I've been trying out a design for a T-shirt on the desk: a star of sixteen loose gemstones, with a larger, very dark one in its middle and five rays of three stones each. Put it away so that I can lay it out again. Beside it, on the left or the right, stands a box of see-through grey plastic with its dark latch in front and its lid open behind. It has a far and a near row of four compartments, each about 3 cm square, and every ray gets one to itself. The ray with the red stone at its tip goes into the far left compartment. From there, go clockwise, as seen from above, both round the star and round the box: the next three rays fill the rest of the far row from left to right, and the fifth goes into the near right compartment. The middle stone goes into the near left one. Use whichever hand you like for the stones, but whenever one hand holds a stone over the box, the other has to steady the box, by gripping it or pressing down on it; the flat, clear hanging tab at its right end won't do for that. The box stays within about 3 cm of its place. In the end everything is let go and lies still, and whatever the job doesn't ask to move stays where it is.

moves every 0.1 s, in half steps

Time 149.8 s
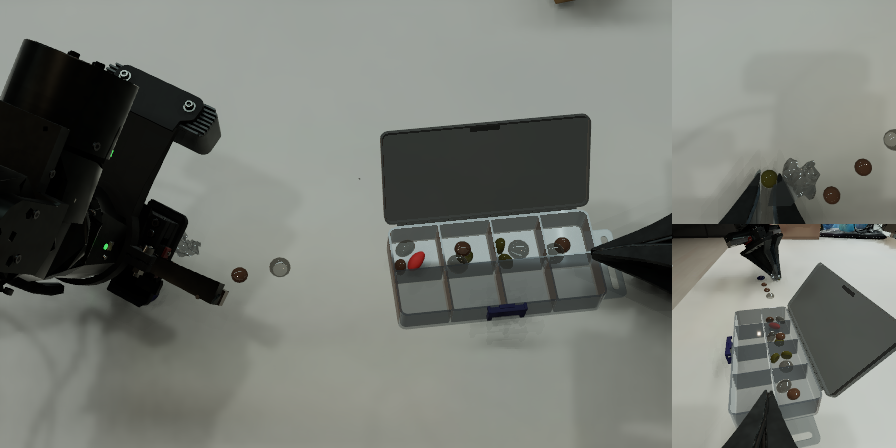C560 R542665341402520508508501600000 L468670345523588541587500450010

R506526492496498487500 L501490499
R505526493496498487500 L501476499
R505526493496498487500 L523448498501504499500
R506526492498498486500 L547418504507506496500
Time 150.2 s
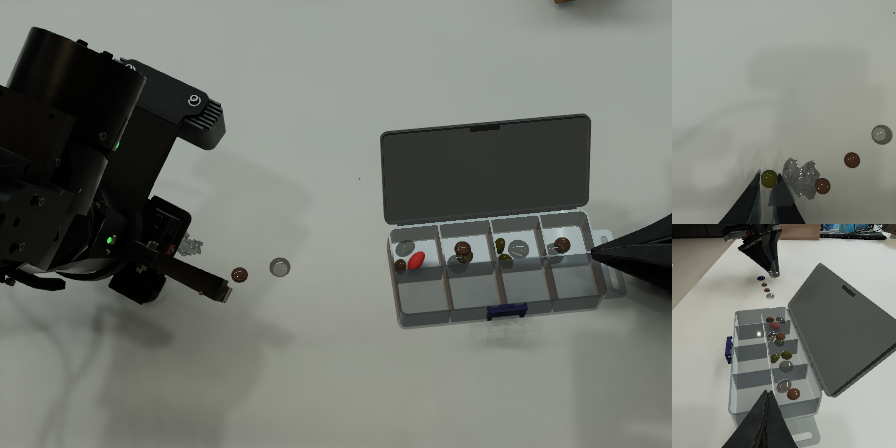C560 R542665341402519508508500600000 L470666345523589539586500449010

R506526492496498487500 L597420507516510491500
R505526493495496486500 L632440503519514488500
R505526493495496486500 L653468502521516487500
R506526492496498487500 L657480510522514486500
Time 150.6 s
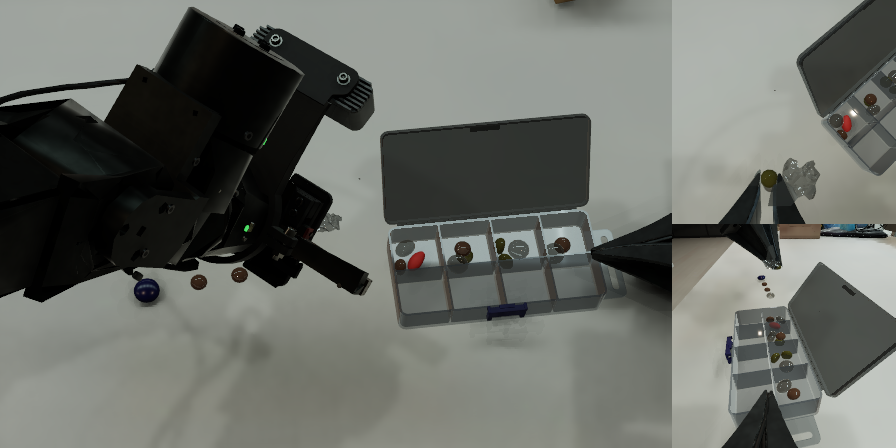C560 R542665341402520508508501600000 L495658344533583545580500440010

R506526492498498486500 L657484513522512483500
R505526493498498486500 L659484513524514481500
R505526493498498486500 L644490513521512481500
R506526492496498487500 L625494511519510483500
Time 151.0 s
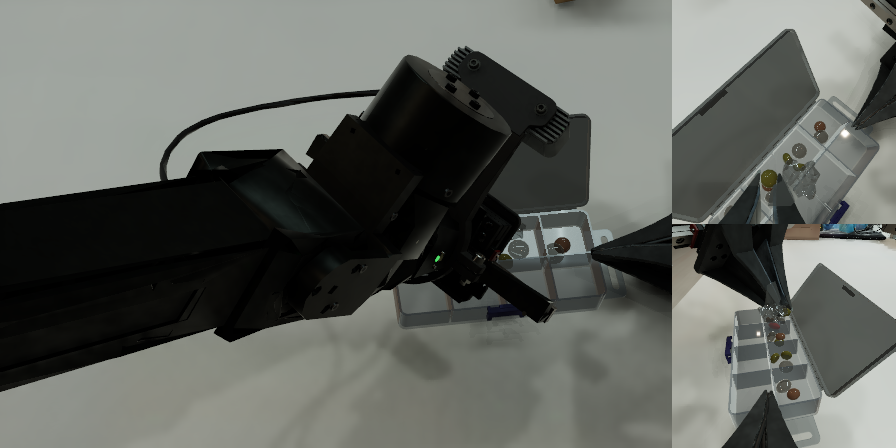C560 R542665341402519508508500600000 L523660344545575549574501432010

R506526492496496487500 L591504512515506487500
R505526493496496487500 L572508511513506488500
R506526492496498487500 L542510511510502491500
R506526492496498487500 L525506510507500493500
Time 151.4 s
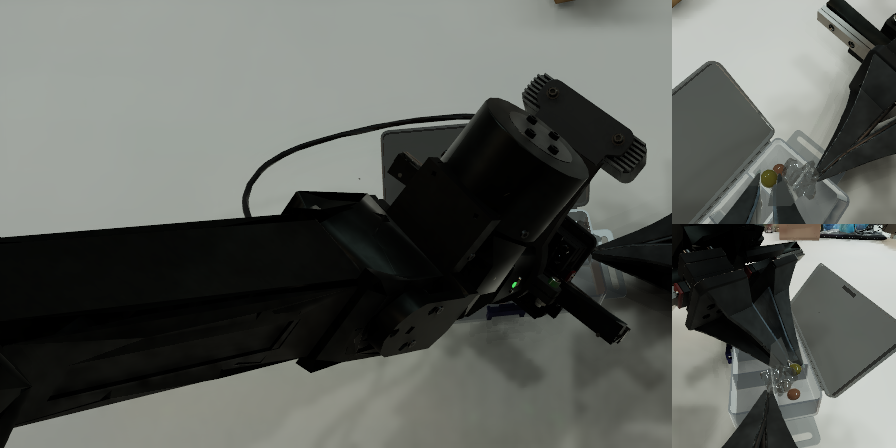C560 R542665341402519508508500600000 L533665345549570552572501430010

R505526493498498486500 L515498508506500495500
R505526493497498484500 L507494505
R506526492495498486500 L503492503
R506526492495496486500 L503492503
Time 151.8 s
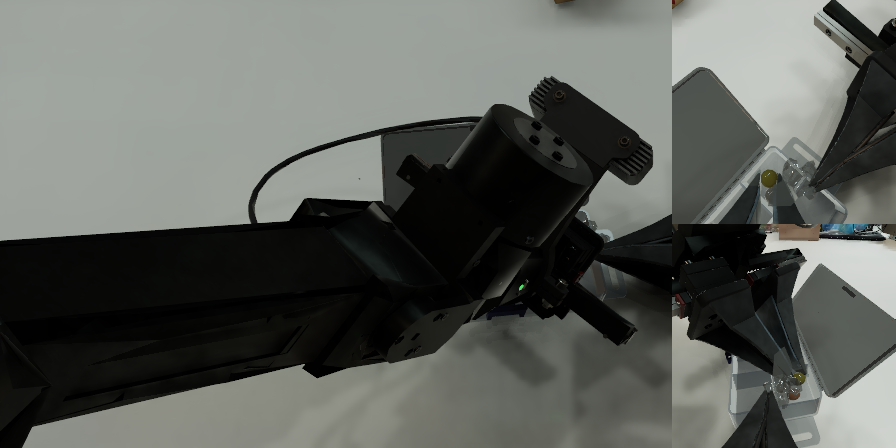C560 R542665341402519508508500600000 L534665345551569552572501430010

R505526493495496486500 L503492503
R503526492496498487500 L503492503
R506526492496498487500 L501492501
R506526492498498486500 L501492501
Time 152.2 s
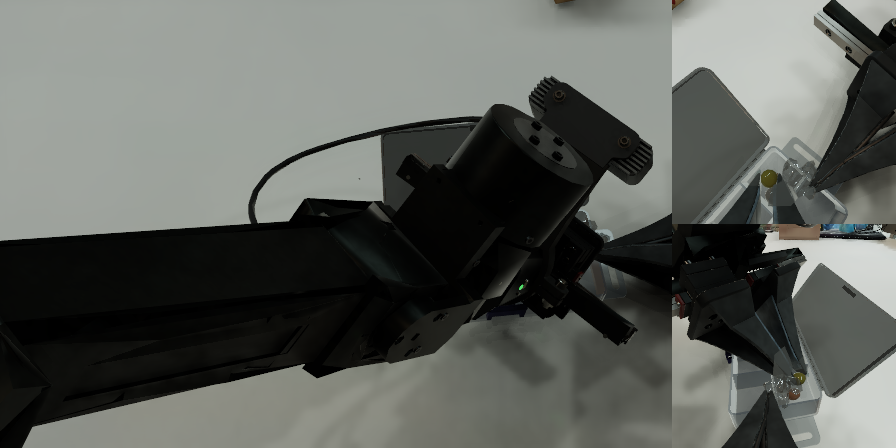C560 R542665341402519508508500600000 L534665345550568553572501430010

R505526493496496487500 L501494501
R505526493496496487500 L501494501
R506526492496498487500 L503494500
R506526492498498486500 L503494500
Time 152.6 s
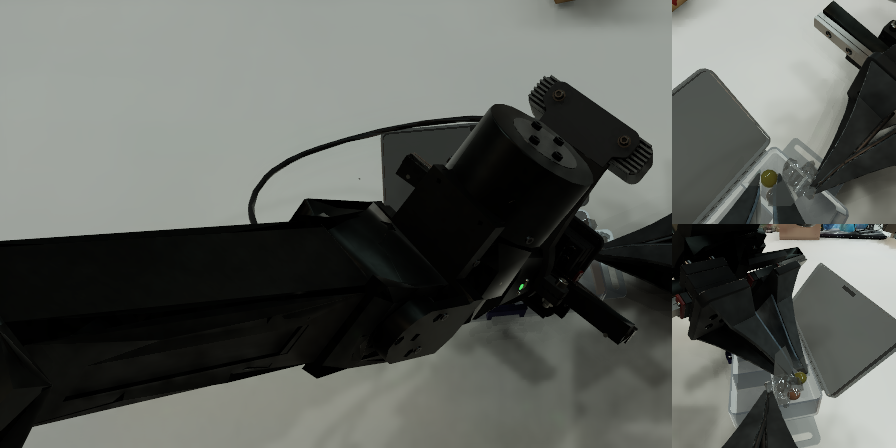C560 R542665341402519508508500600000 L534665345550568553572501430010

R506526492498498486500 L501496501
R505526493495498486500 L501496501
R505526493495498486500
R506526492495496486500
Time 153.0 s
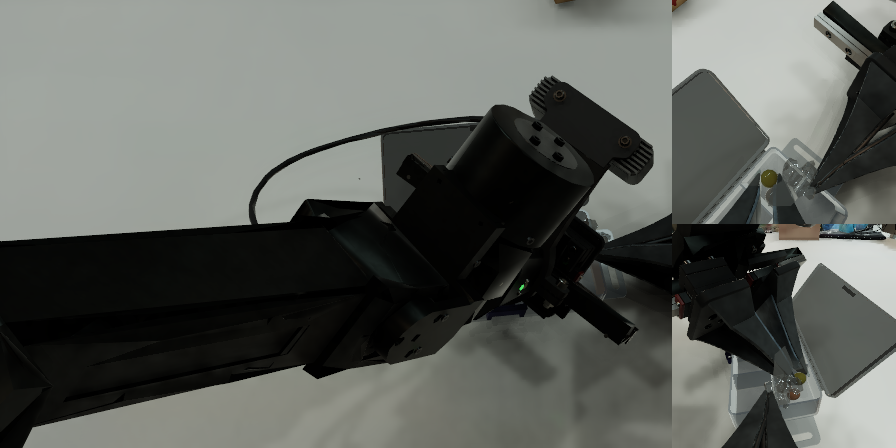C560 R542665341402519508508501600000 L535665345550568553572501430010

R506526492498496486500
R506526492498498486500
R505526493496498487500
R505526493496498487500
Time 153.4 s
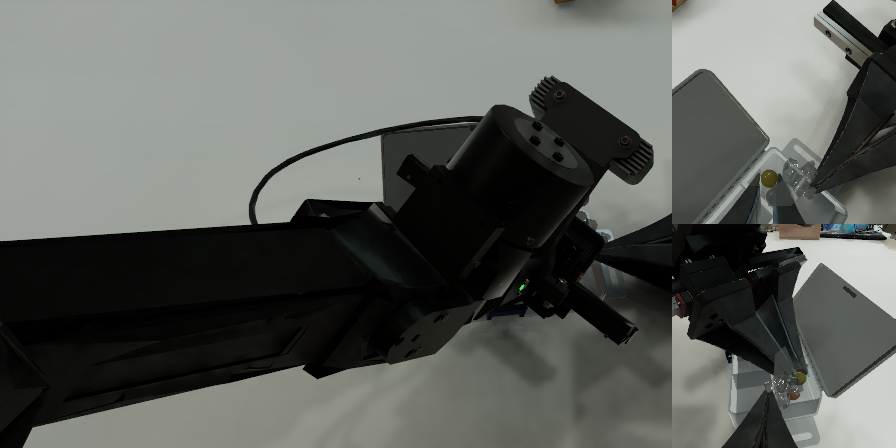C560 R542665341402520508508500600000 L535665345550568553572501430010

R505526493496498487500
R505526493496498487500
R506526492496498487500 L500498500500500500505
R506526492495498486500 L500498500500500500505
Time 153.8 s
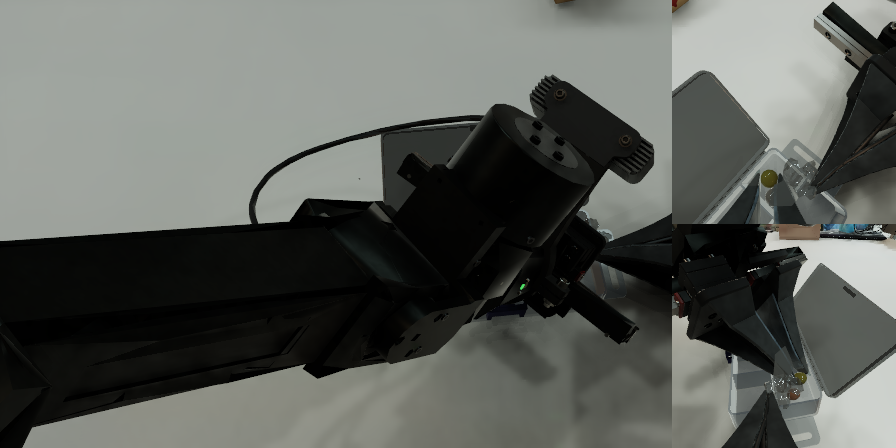C560 R542665341402519508508500600000 L535665345551568553572501430012

R505526493495498486500 L496486498
R505526493495498486500 L490474498497500503500
R506526492496496487500 L454466493491498508500
R506526492496496487500 L419468487485498513500
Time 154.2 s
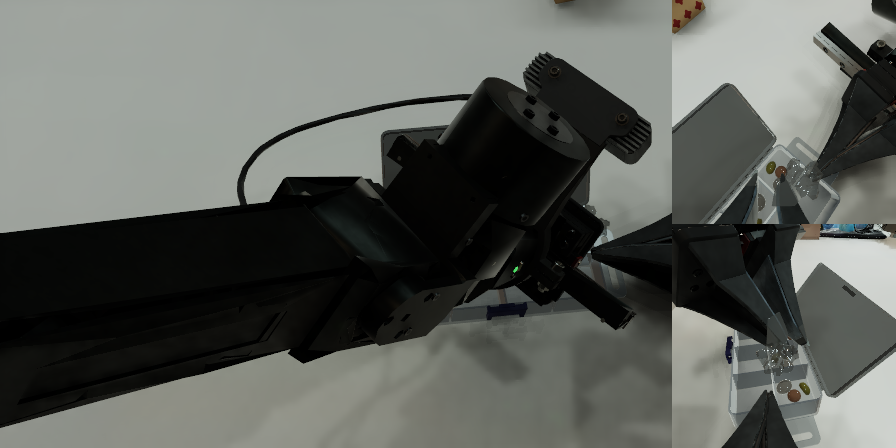C560 R542665341402520508508501600000 L531658345550570552572500431014

R505526493496498487500 L369484480478494520510
R505526493498498486500 L338502476475494526510
R506526492498498486500 L340518472472494525506
R506526492496498487500 L354524472473496524500
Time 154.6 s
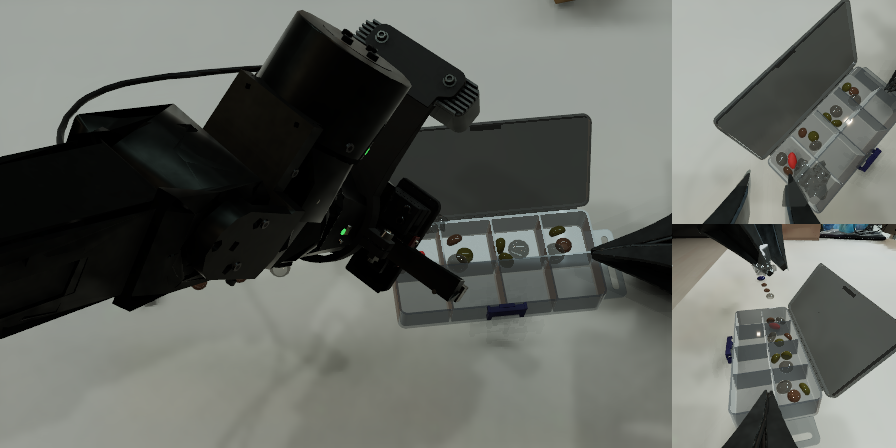C560 R542665341402519508508500600000 L503655343537581545576500435023

R505526493495496486500 L387534473478498520500
R505526493495496486500 L409540474479500516500
R506526492496498487500 L444544480485502511500
R506526492498498486500 L467546484490502507500
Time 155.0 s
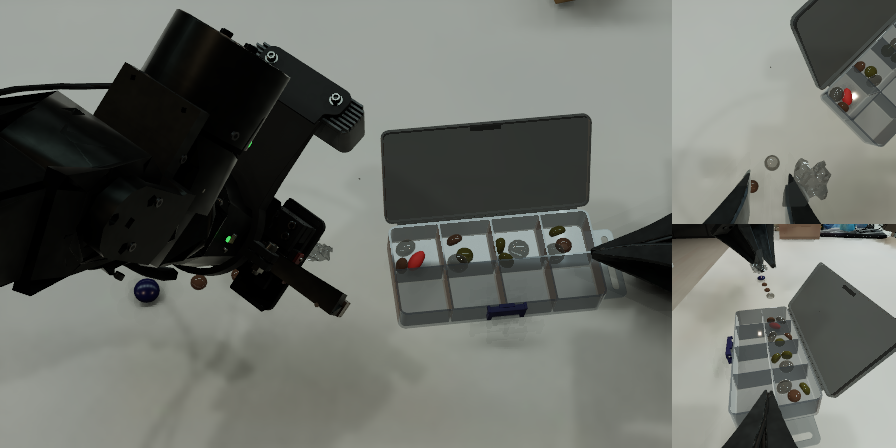C560 R542665341402520508508501600000 L489659341530588538577501436023

R505526490498498486500 L485532489496502504500
R505526493498498486500 L495518494
R505526493495498486500 L497512494
R506526492495496486500 L496514493
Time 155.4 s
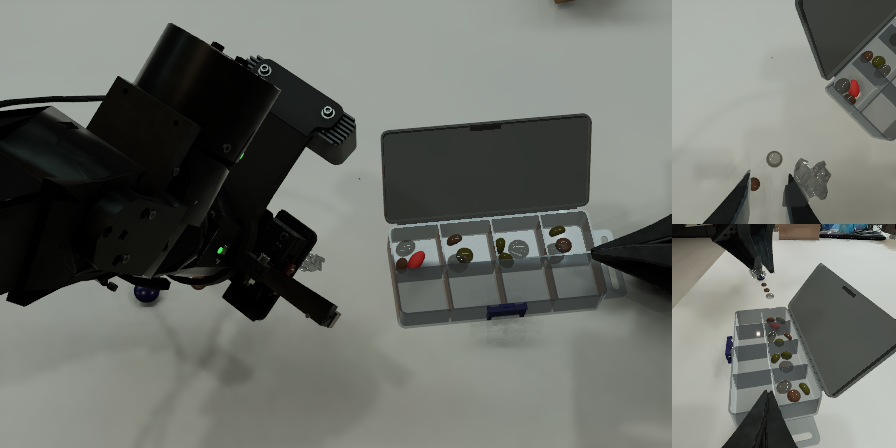C560 R542665341402520508508500600000 L487661340530588537577501436023

R506526492495496486500 L496514493
R506526492496498487500 L497512494
R506526492496498487500 L497510494
R505526493496498487500 L496508496
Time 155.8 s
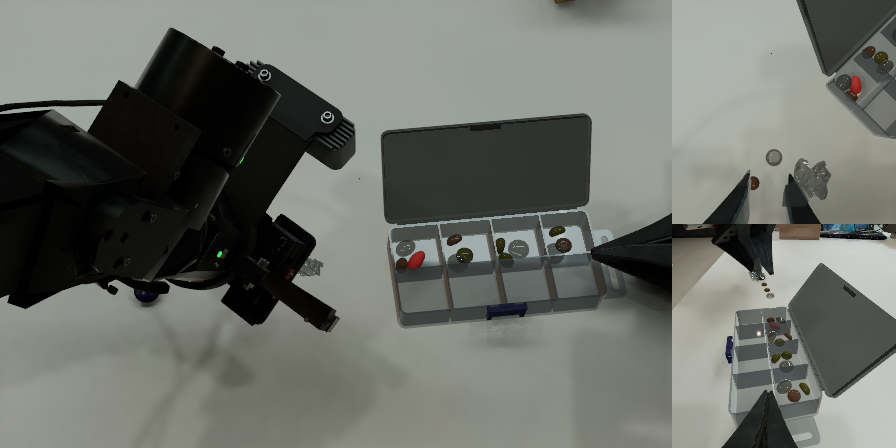C560 R542665341402520508508500600000 L487662340530588537577501436023

R505526493496498487500 L497506497
R505526493496498487500 L499504499
R506526492496498487500
R506526492496496487500
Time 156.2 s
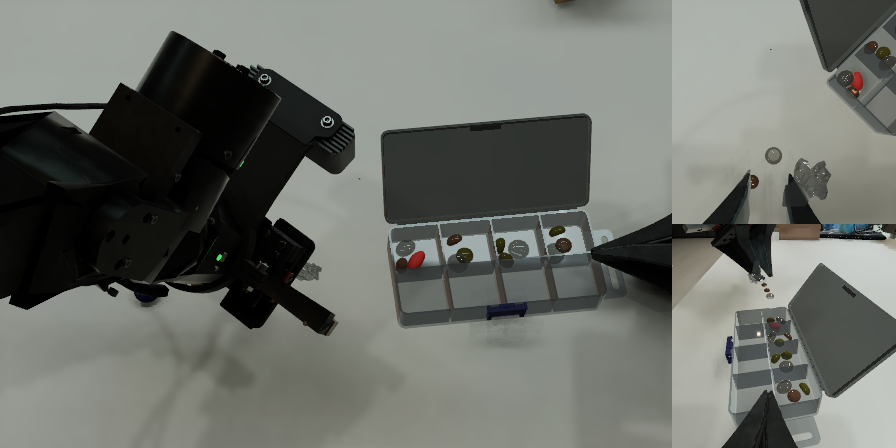C560 R542665341402519508508500600000 L487663339529589536577501436023

R505526493496496487500
R505526493498498486500
R505526493498498486500
R506526492498498486500
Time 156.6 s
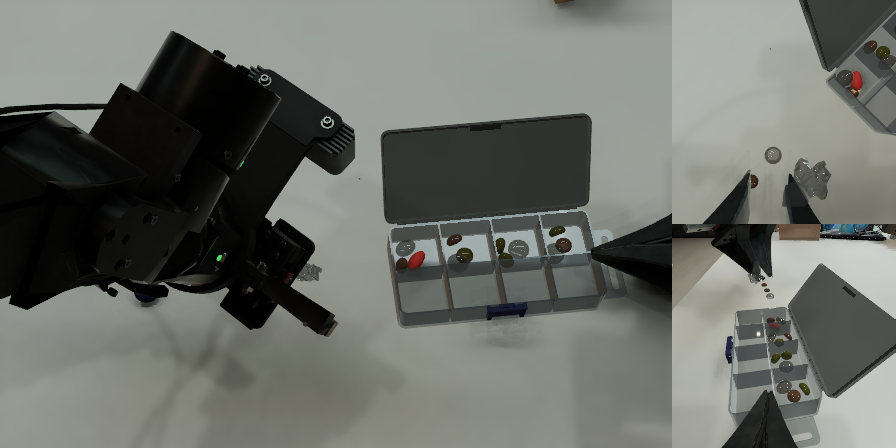C560 R542665341402519508508500600000 L487663339529589536577501436023

R506526492495498486500
R506526492495498486500
R505526493495498486500 L504512504
R505526493495496486500 L511526509
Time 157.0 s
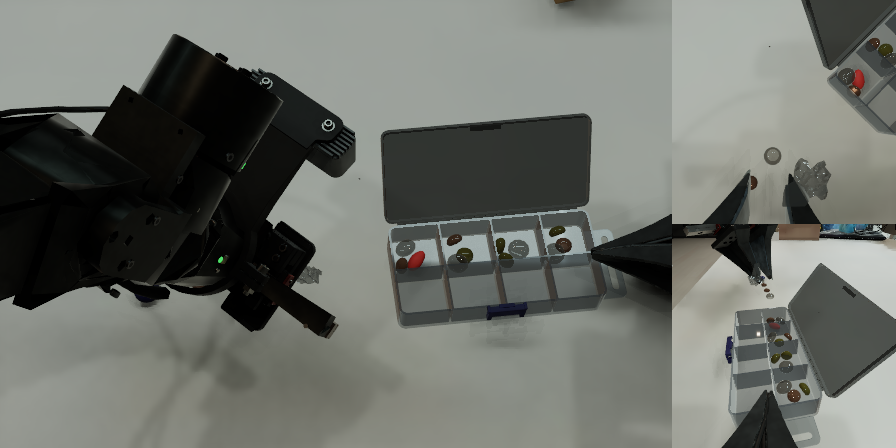C560 R542665341402519508508500600000 L487665339529589535577501436023

R506526492495496486500 L511530512
R506526492496498487500 L511526512
R506526492498498486500 L508518509
R505526493498498486500 L504516504
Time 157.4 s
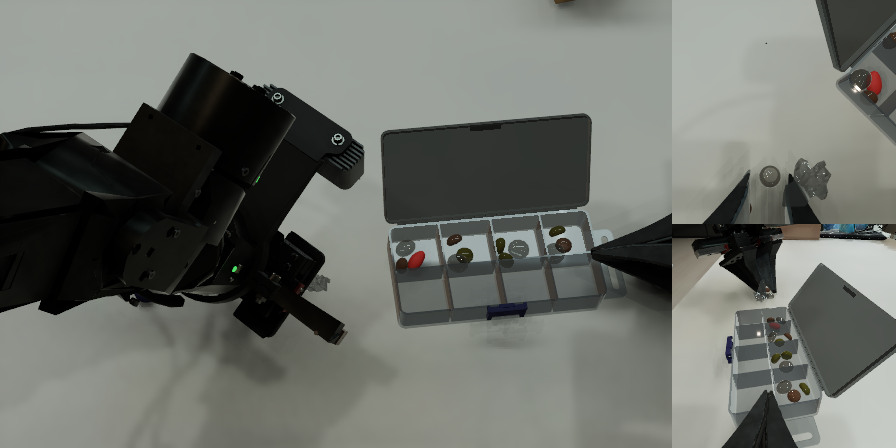C560 R542665341402519508508500600000 L488670341529589535577501436023

R505526493496498487500 L501508501
R506526492496498487500 L501504501
R506526492495498486500 L500504500499500499485
R506526492496496487500 L499504499497500500485
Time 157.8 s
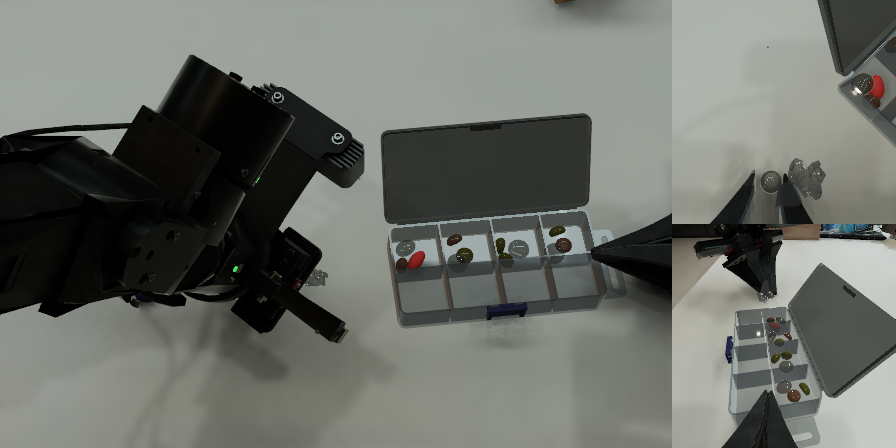C560 R542665341402519508508500600000 L489670342530588536577500436015

R506526492496496487500 L500504497499500501492
R506526492496498487500 L500504494
R505526493496498487500 L502504496
R505526493496498487500 L500504497
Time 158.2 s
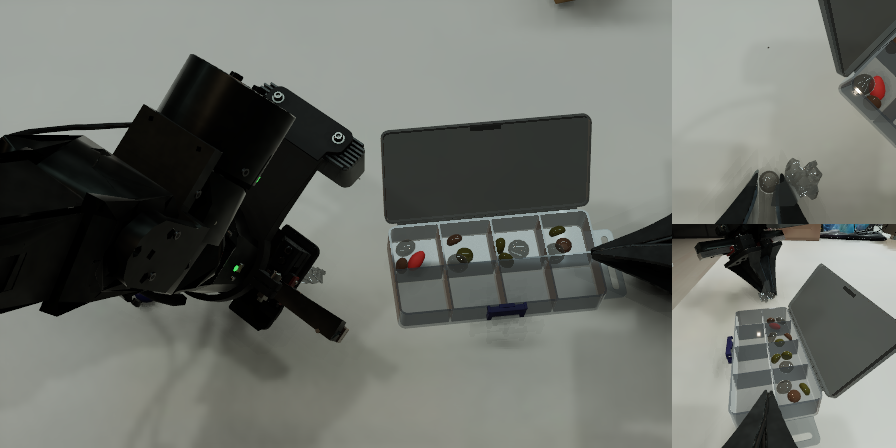C560 R542665341402519508508500600000 L489670342529589536577501436013

R506526492495498486500 L502490496499500499505
R506526492495498486500 L502478496
R505526493495498486500 L523450496503506497500
R505526493497498484500 L543422499507510493500
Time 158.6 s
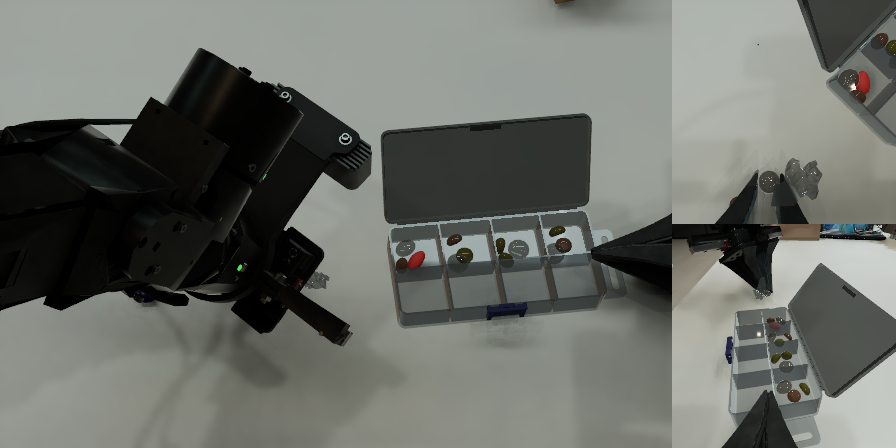C560 R542665341402519508508500600000 L491666340530589534575500434013

R506526492498498486500 L591420502516522485500
R506526492498496486500 L623438499521530478500
R505526493496496487500 L648466494523536474500
R506526492495498486500 L653480497524538473500
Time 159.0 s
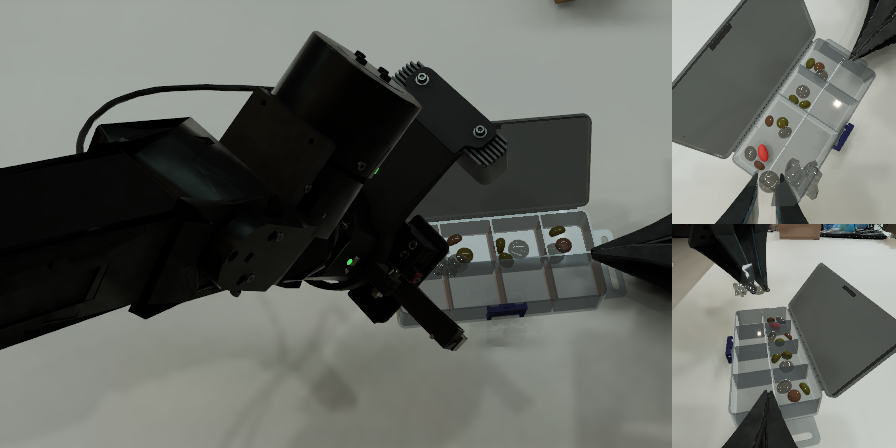C560 R542665341402520508508500600000 L513659338547581535561499421013

R506526492496498487500 L637490503521534473500
R505526493496498487500 L621496506518530475500
R505526493496498487500 L590506508514520479500
R506526492496498487500 L568512506512516484500
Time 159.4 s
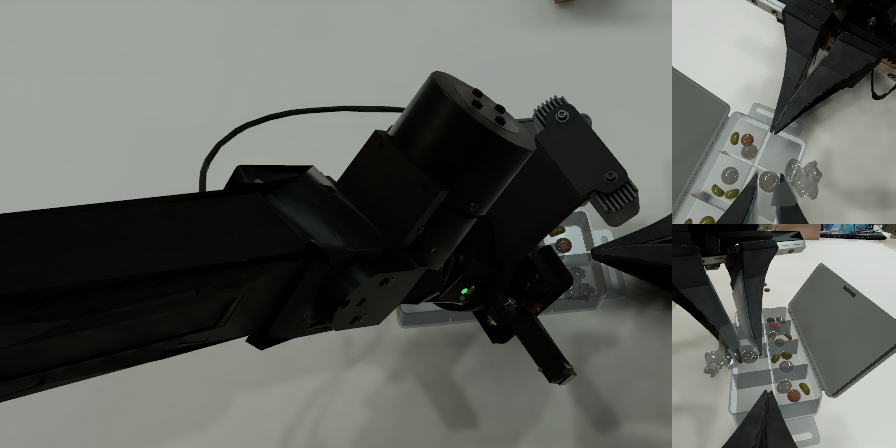C560 R542665341402519508508500600000 L532664337562573531546499411013

R506526492496498487500 L542510508511508488500
R505526493496498487500 L526504511509504489500
R505526493496496487500 L512498511505502493500
R506526492495496486500 L505494506
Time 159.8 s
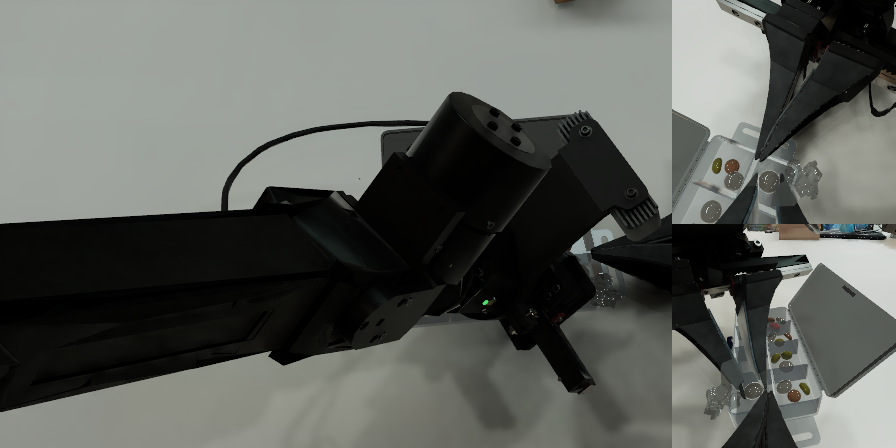C560 R542665341402519508508501600000 L536666338565569531543500410013

R506526492496498487500 L503492503
R505526493498498486500 L503492503
R505526493498498486500 L503494503
R506526492495498486500 L503494503
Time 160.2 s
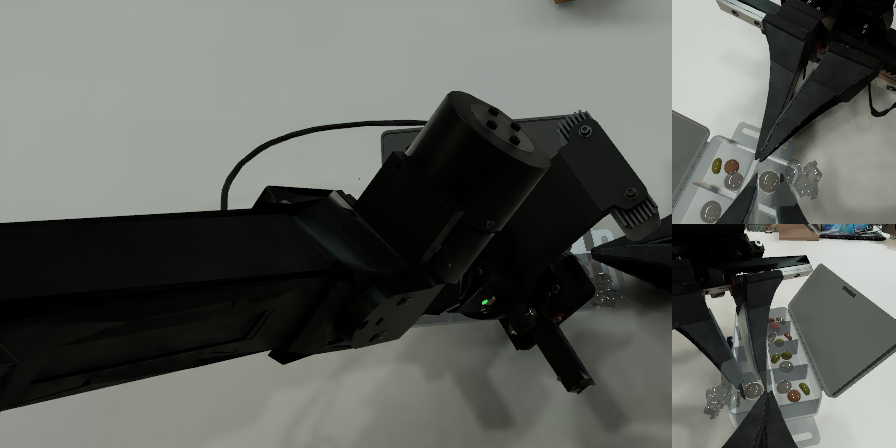C560 R542665341402519508508500600000 L536666338566569531543499410013

R506526492495496486500 L503494503
R506526492495496486500 L503494503
R505526493496498487500 L503494503
R505526493498498486500 L503494503
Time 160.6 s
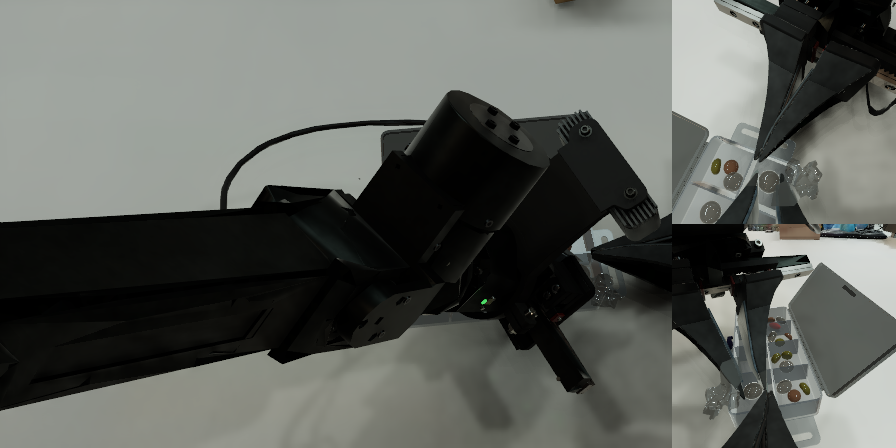C560 R542665341402520508508501600000 L536666338566569530543499410013

R506526492498498486500 L503496503
R506526492498498486500 L503496503
R506526492496498487500 L501496501
R505526493495496486500
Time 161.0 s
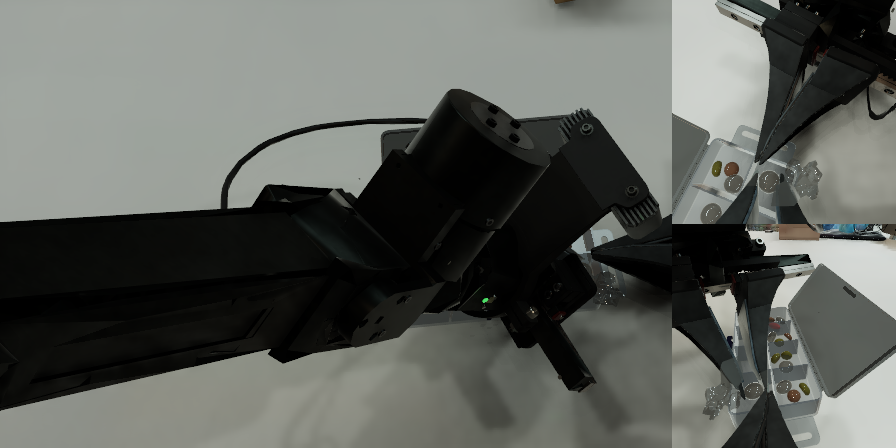C560 R542665341402519508508500600000 L536665338566568531543499410013

R505526493495498486500
R506526492496498487500
R506526492496498487500
R505526493496496487500
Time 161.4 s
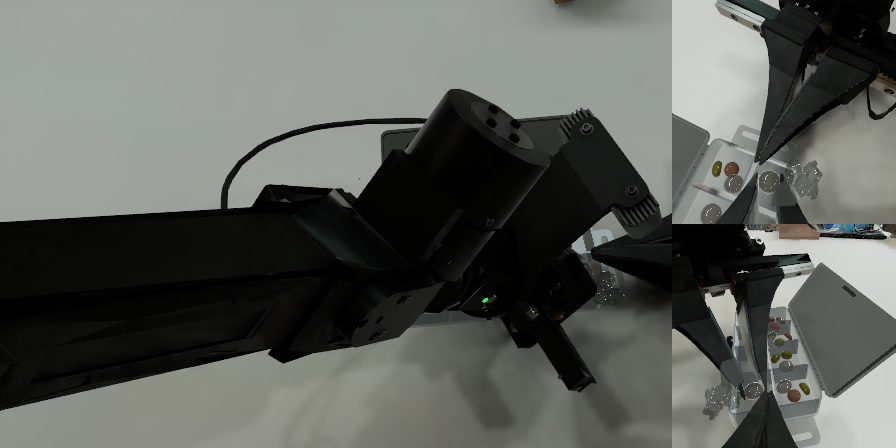C560 R542665341402520508508500600000 L536665338566568531543499410013

R505526493496498487500
R506526492496498487500
R506526492498498486500
R506526492496496487500
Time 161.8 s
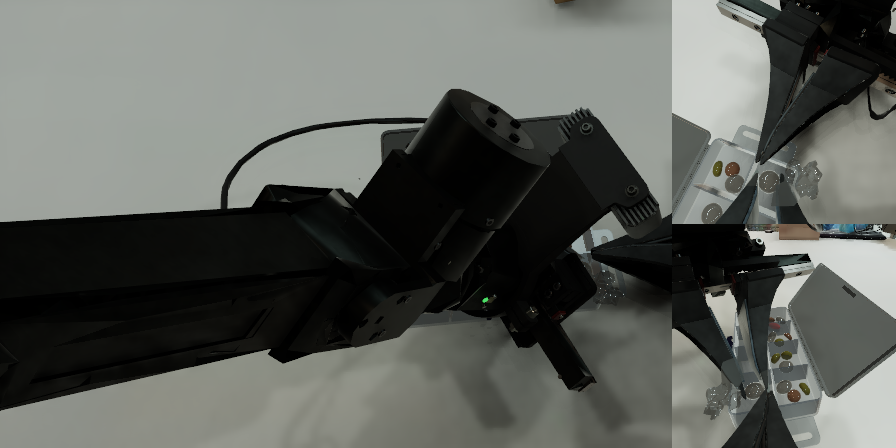C560 R542665341402519508508500600000 L536665338566568531543499410013

R506526492496496487500 L500500500500498500514
R505526493496498487500 L500498500500498500505
R505526493498498486500 L497488500
R506526492498498486500 L492476500
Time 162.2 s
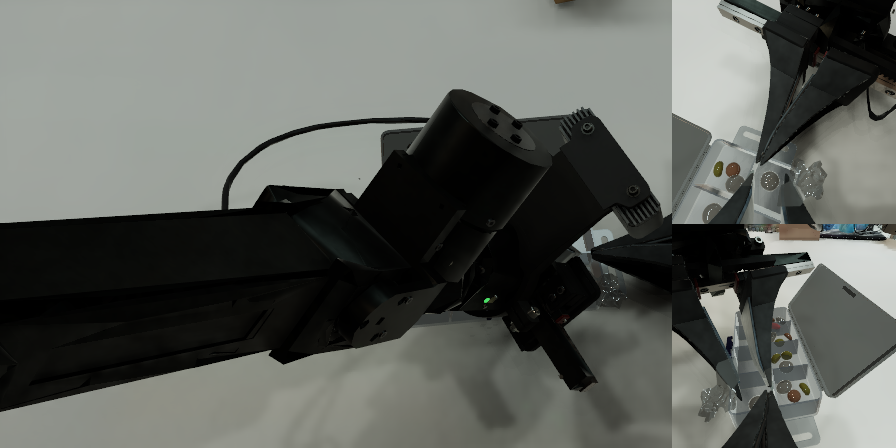C560 R542665341402519508508500600000 L536665338566568531543500410019

R506526492495498486500 L462462499497492505500
R506526492495498486500 L432456502494484511500
R505526493495498486500 L387470502489472518500
R505526493495496486500 L356488501485466525500
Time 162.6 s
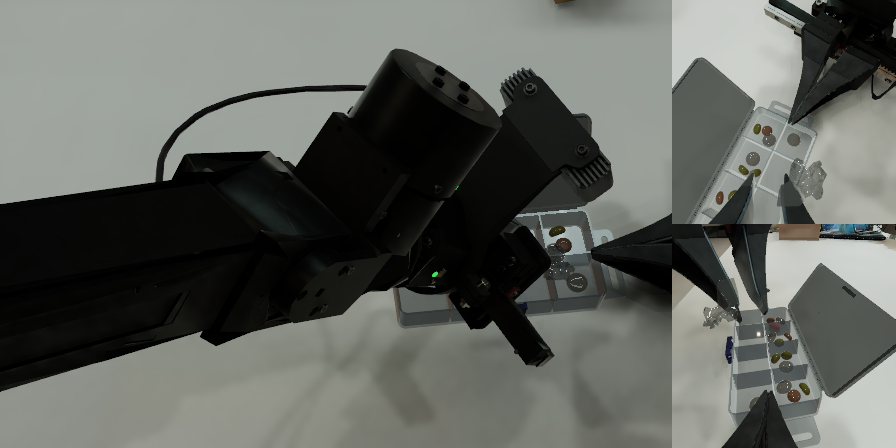C560 R542665341402519508508500600000 L523656338558573536553500415018

R506526492495496486500 L341502500480462526500
R506526492498498486500 L343508499479462524500
R506526492499498487500 L356514495481464520500
R505526493496498487500 L369520494482468519500
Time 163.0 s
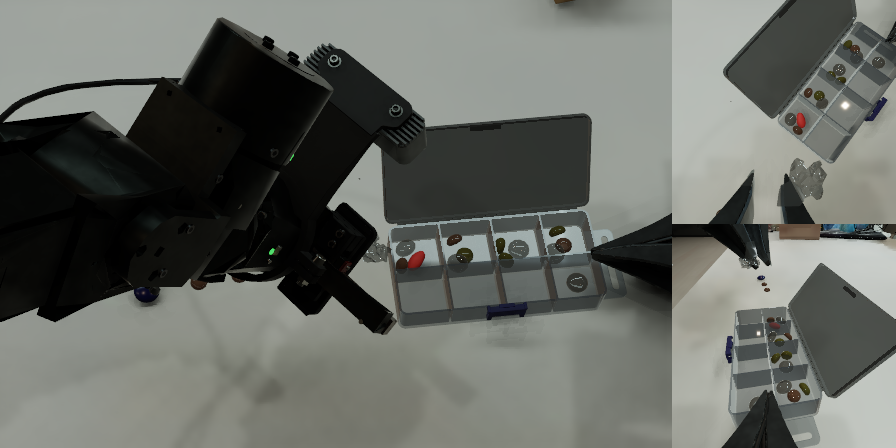C560 R542665341402520508508500600000 L495656339539583539571500429018

R505526493496498487500 L397528493484476515500
R506526492496498487500 L417534494485480513500
R506526492496498487500 L445538493490488509500
R505526493496498487500 L466538493494492505500
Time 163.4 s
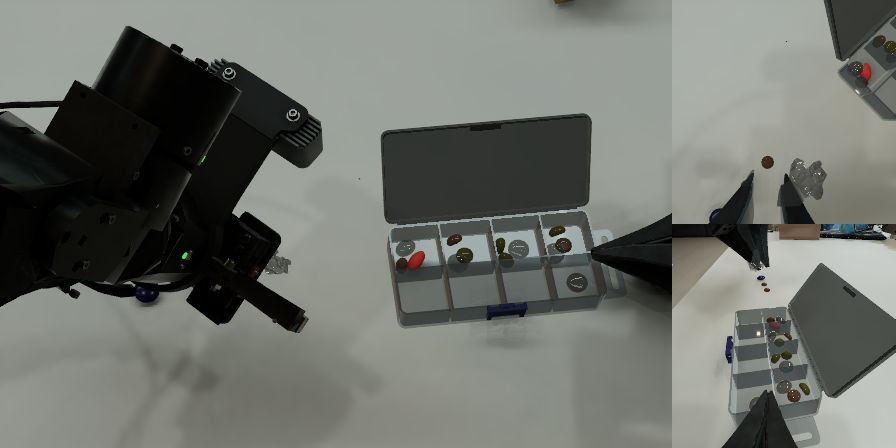C560 R542665341402519508508500600000 L483660339529588537578501437018

R505526493496498487500 L486522496
R506526492495498486500 L493510501
R506526492495496486500 L494506500
R506526492495496486500 L496506498
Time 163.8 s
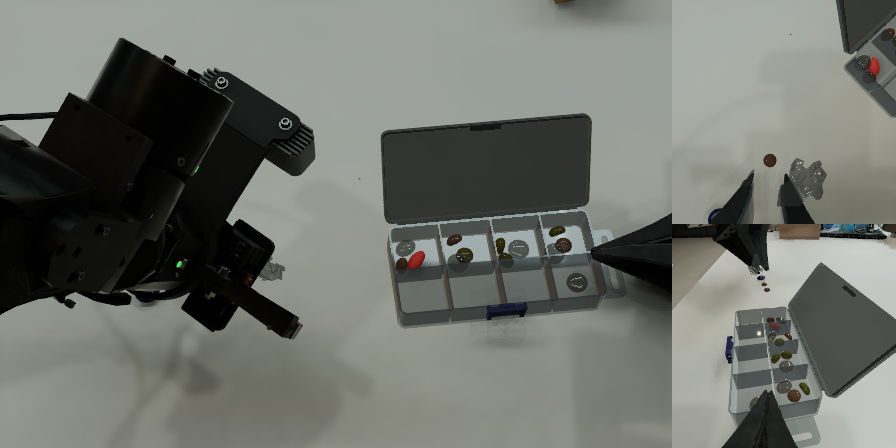C560 R542665341402520508508500600000 L482662338529588537578501438018

R506526492496498487500 L495508497
R505526493496498487500 L495508497
R505526493496498487500 L495506497
R506526492496498487500 L497506497
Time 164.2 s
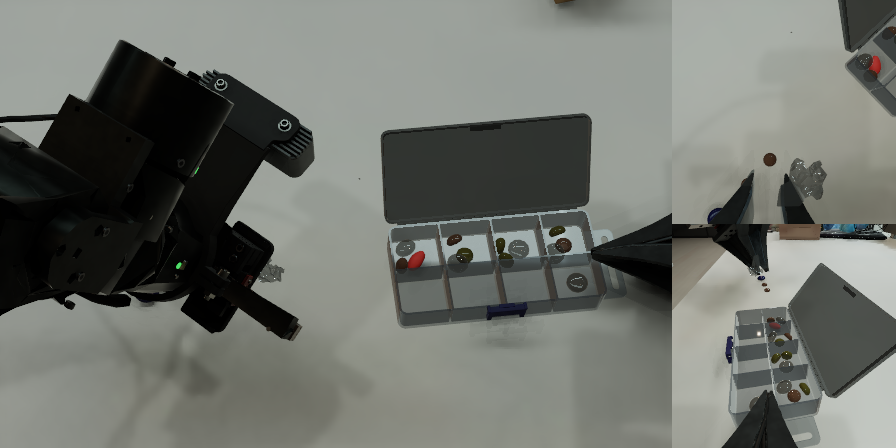C560 R542665341402519508508500600000 L482662338529588537579500438018

R506526492496498487500 L497504497
R506526492496498487500 L499502499
R505526493495498486500 L499500499
R505526493495498486500
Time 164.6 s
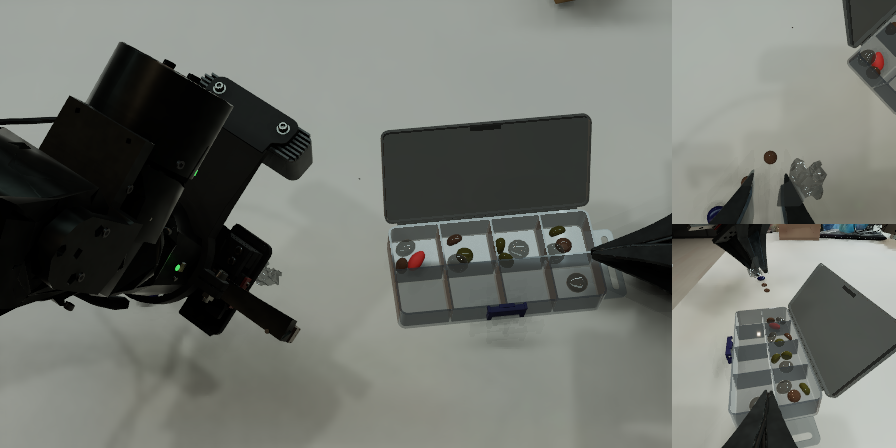C560 R542665341402519508508500600000 L481663338528589537579500438018

R506526492496498487500
R506526492498496486500
R505526493498496486500 L503512506
R506526492496498487500 L505526509
